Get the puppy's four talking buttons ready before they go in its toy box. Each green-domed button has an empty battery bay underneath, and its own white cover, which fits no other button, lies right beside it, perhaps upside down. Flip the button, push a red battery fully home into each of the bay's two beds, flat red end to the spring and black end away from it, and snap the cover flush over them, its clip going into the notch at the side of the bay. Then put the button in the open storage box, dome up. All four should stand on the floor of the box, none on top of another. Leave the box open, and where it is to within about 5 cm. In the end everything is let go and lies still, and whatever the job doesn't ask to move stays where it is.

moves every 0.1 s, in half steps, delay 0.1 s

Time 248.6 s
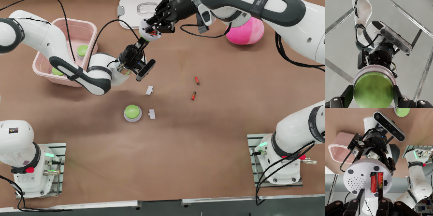C567 R487682399420559494507500400023e617627314 L488692401550413503547530583066e365675383

R502492490502500500477
R502492490502500500479
R502494490502500500493
R502494490
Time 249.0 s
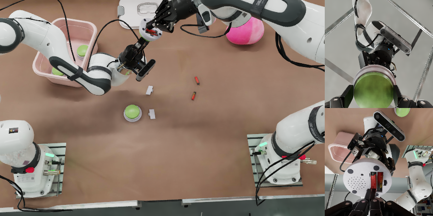C567 R487682399420559494508500400000e617627314 L488692401550413503547530583066e365675383

R502496490
R500498490
R498504492
R496506494
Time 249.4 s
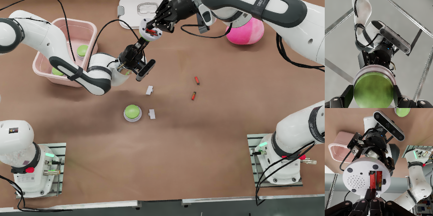C567 R487682399419559494508501400000e618627314 L488692401550413503547530583066e365675383

R494506496
R494504498
R494502500
R494502500
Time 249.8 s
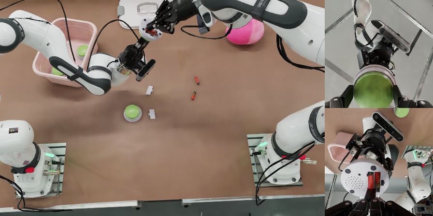C567 R487682398420559494508501400000e618627313 L488692401550413503547530583066e365675383

R494502500
R496502500
R496502502
R498502504
R498500504
R498500504
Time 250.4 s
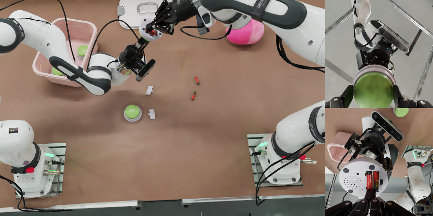C567 R487682398420559494508501400000e618627313 L488692401550413503546530583066e365675383

hold
hold
hold
R498502500
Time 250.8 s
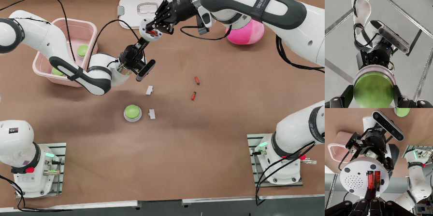C567 R486682398420559495507501400000e618627313 L488692401550413503547530583066e365675383

hold
R498504500
R498506500
R494510502
R492512502
R490516500
R488520499
R488522499
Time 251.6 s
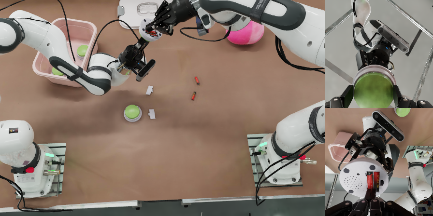C567 R486683398419559495507502400000e618627313 L488693401550413503546530583066e365675383

R486522501
R488518501
R490516502
R490514502
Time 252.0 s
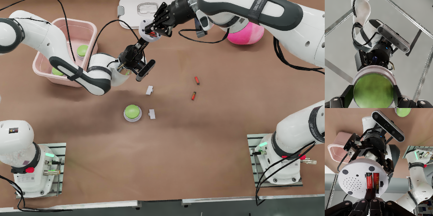C567 R485685398419559496507502400000e617627314 L488693401550414504546530583066e365675383

R492512502
R494508504
R494506502 L502496500
R494506502 L502494498
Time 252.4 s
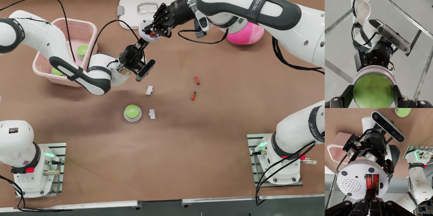C567 R485686398419559495507502400000e617627314 L488693402550414504546530583066e365675383

R494506502 L502494498
R494504502 L502494498
R496504502 L502494498
R496504502 L502494498
R496504502 L502494498
R496504502 L502494498
R496504502 L502494498
R496504502 L502494498
R500496502 L502494500
R506488500 L500494500
R518476501 L489484514502500502490
R528466501 L479474527500500506490
R554454501 L451448558500500510490
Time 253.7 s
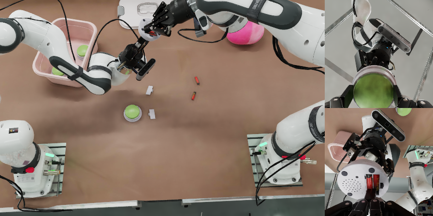C567 R484684398419558496507502400000e617627314 L488691402549413503546529584066e364674382

R578446498 L426428587499500516490
R580466494504490494540 L401412611497498520490
R573490487510482492540 L384406623495498524490
R549544484529464487540 L380414618495498526490
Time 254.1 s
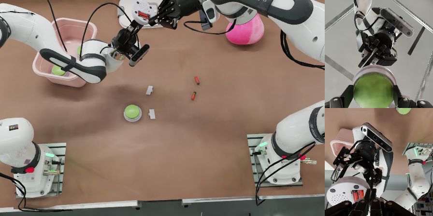C567 R489678400418557494509503400007e619627313 L480678413550414501547528584066e358666377

R531584485545448484540 L389430609493496528490
R513622489561430483539 L414458584491496526490
R498644492569416483527 L433480565491496520490
R488658495573406485516 L458504542489496514490
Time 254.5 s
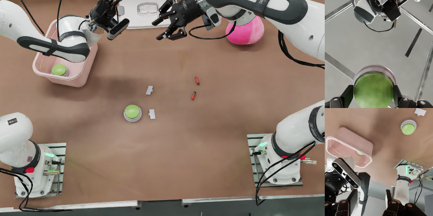C567 R492691398424564487536524410054e618627317 L466662428558419499545531584066e350653366

R482660501573402487500 L470520531490494510490
R478656507575398488500 L477528525488494505490
R471646511575396490500 L475530525488494503490
R469642515575394488500 L475530525488494503490
